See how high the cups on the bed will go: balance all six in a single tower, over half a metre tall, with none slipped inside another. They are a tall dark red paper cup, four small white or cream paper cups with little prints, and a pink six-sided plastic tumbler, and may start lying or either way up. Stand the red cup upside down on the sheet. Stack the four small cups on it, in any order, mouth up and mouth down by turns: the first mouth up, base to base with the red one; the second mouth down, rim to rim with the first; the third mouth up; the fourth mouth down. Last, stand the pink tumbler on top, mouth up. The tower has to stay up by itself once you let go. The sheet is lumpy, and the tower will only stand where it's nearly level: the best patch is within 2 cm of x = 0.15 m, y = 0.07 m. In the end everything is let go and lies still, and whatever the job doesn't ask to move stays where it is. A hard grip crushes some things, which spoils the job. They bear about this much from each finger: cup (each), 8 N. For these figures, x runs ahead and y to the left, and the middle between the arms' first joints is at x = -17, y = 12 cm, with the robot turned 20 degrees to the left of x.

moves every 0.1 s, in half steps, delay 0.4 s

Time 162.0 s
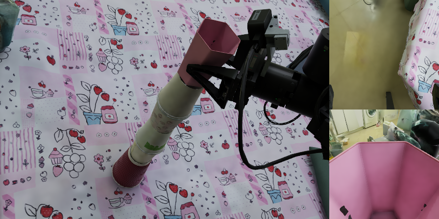C553 R544594342414527543544497590065 L456636282475589539584500554098

R502502500499500498532
R500496502500500500516
R500494502
R501494502
R501494502
R508492502
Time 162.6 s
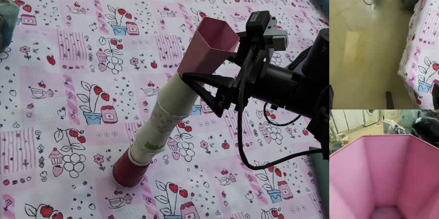C553 R544595342414528543544499590096 L456636282475589539584500554098

R516488500
R522486495
R521484489
R520484484
R521482480504494501500
R520480476504494501500
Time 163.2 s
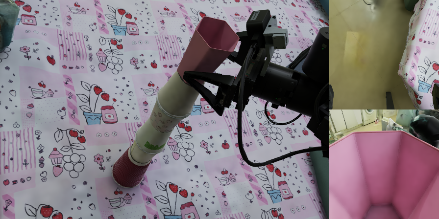C553 R546595343415529544546499589097 L456636282475589539584500554098

R520478476506494501500
R522480476505494503500
R524480475505494503500
R530478470505492503500
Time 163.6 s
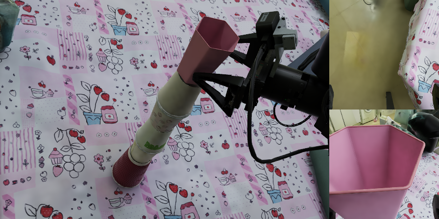C553 R550595342416531544547499589097 L456636282475589539584500554098

R531474464506492501500
R518474469507490504500
R513474472509488504500
R513480472505490503500
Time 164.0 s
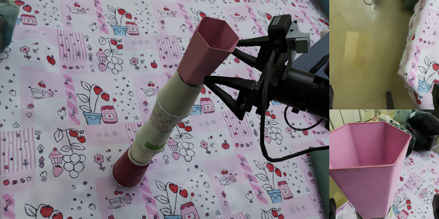C553 R554594341416532545547500588097 L456636282475589539584500554098

R513478470507492504500
R510480476507492504500
R507484481505492505500
R507484481505492505500
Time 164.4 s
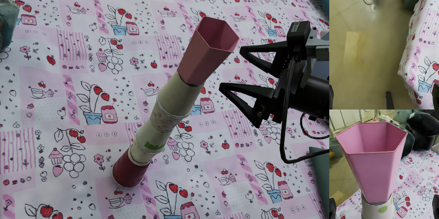C553 R559592337416531545547499588097 L456636282475589539584500554098

R507484481505494505500
R507482481505494505500
R504484482505494505500
R499486487505492505500
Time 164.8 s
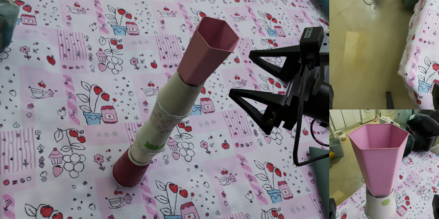C553 R561590334416530545547498588097 L456636282475589539584500554098

R496490491505494503500
R496492493503494503500
R498492493
R498492493
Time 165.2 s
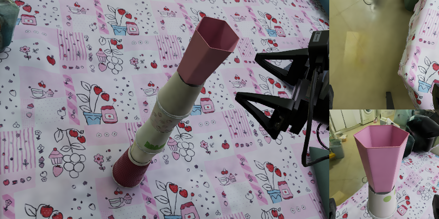C553 R563589333416529545547498588097 L456636282475589539584500554098

R499494496
R499498498
hold
hold
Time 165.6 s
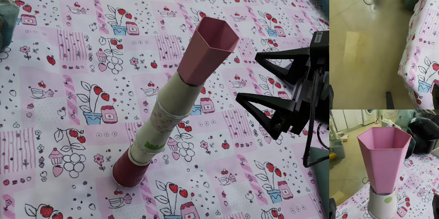C553 R563588332415528544545497589097 L456636282475589539584500554098

hold
hold
hold
hold
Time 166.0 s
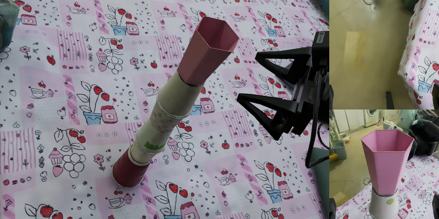C553 R563588332414527543544497590097 L456636282475589539584500554098

hold
hold
hold
hold
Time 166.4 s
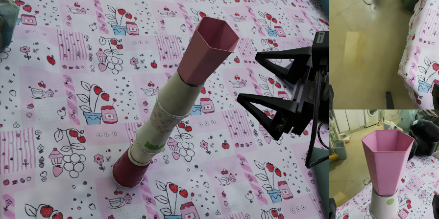C553 R562588331414527543544497590097 L456636282475589539584500554098

hold
hold
hold
hold
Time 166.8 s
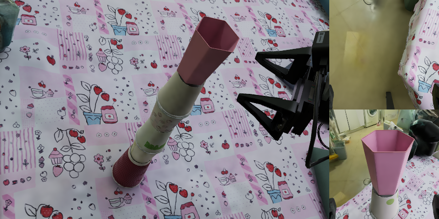C553 R562588331414527543544497590097 L456636282475589539584500554098

done
